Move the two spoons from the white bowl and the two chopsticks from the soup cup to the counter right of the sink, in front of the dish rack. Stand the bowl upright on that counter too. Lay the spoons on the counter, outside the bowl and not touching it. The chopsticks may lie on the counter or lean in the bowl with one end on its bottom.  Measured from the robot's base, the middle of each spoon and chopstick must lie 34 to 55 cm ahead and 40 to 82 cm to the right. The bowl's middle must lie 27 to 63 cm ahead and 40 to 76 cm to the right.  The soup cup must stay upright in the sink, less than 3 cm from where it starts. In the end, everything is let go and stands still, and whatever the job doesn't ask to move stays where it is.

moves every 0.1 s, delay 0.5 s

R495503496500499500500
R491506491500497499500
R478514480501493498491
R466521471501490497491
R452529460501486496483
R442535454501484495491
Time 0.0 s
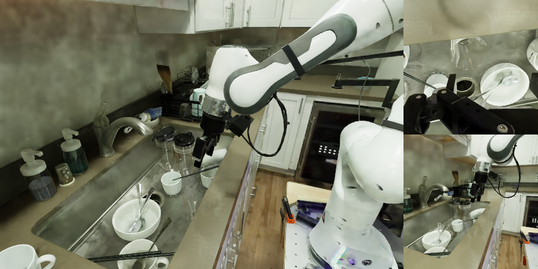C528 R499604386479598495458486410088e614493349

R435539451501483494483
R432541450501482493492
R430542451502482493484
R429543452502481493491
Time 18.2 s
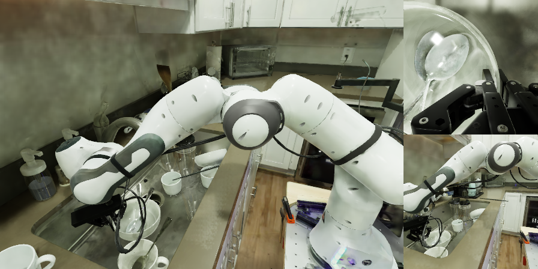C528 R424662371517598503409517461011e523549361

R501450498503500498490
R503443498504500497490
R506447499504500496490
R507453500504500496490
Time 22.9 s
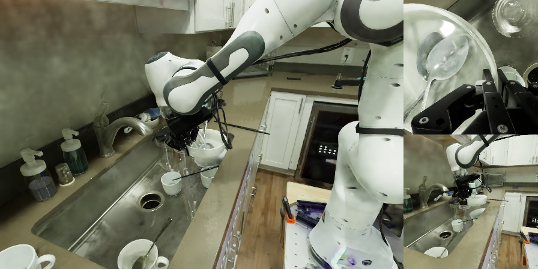C528 R490609413522596515422527443010e577497362

R539495577501492503490
R536495580501492502490
R533495584502492502490
R530496587502493501490
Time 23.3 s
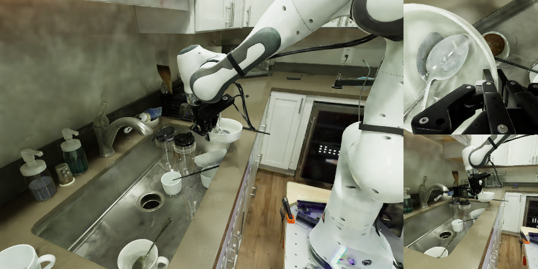C528 R508607435520597515426525438010e585495364

R528497588501493502490
R527498589501493502490
R526498591501493502490
R527497594502493502490
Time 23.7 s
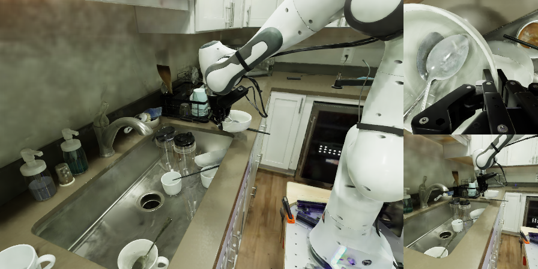C528 R522606457518597516429524434010e587495368

R527497595502493502490
R528496597502493502490
R529496598502494502490
R529498595502494501490
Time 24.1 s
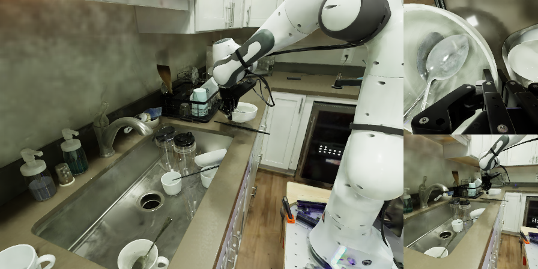C528 R535605481518597516433524430010e582498375

R528500591502494501490
R519513573502495501490
R510525556502496501490
R501528536501497501490
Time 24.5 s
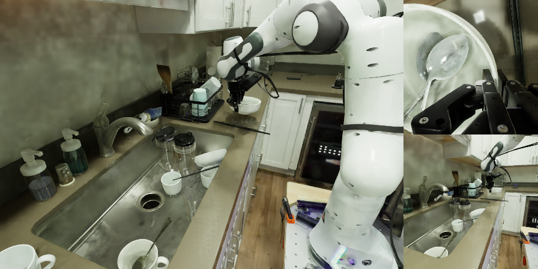C528 R545604505516597517437523426010e576505387

R495525523
R493516517502499503490
R495507516504499503490
R497506513503500504490
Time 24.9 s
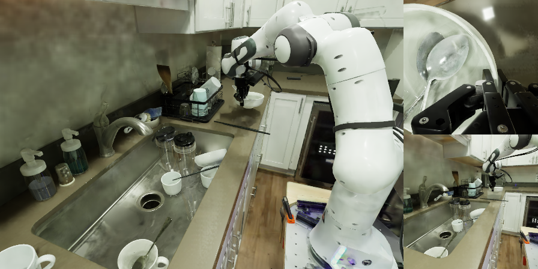C528 R556606527516597518440524423010e573514401

R498506512503500503490
R498506512503500503490
R498506512503500503490
R498506512503500503490
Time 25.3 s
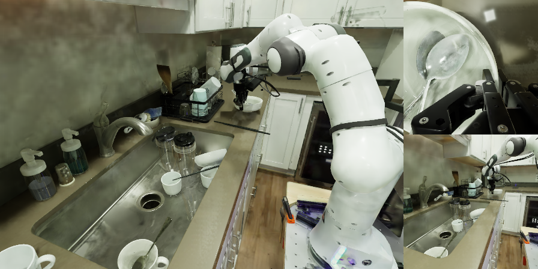C528 R556614531517597517442524422010e571521406

R498506512503500503490
R499505511503499503490
R500505508
R500504504
R500504501
R500504499
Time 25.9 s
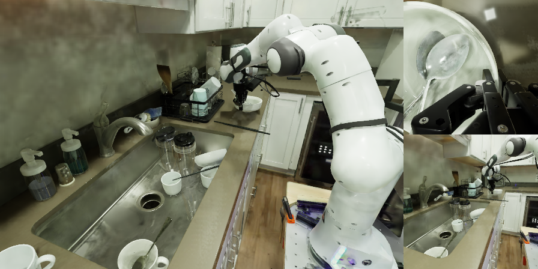C528 R555614532516597518442524422010e571521407

R500504499
R500504498
R500504498
R500504498
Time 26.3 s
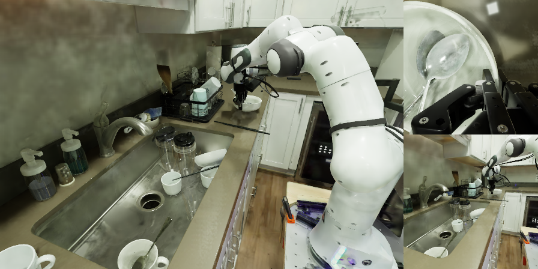C528 R555614534514597520442525423010e571522407

R500504498
R500504498
R500504498
R500504498
R500504498499501500523
R500503498499501500523
R499497496499501500523
R499487496499500499514
R497467493500500500505
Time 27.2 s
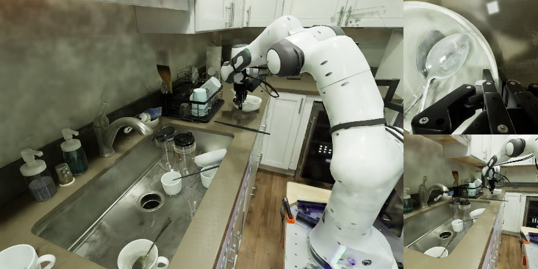C528 R555614535514597521442525422010e571522408

R495449489
R494436504502501508500
R496431518503502516500
R500443541505503525500
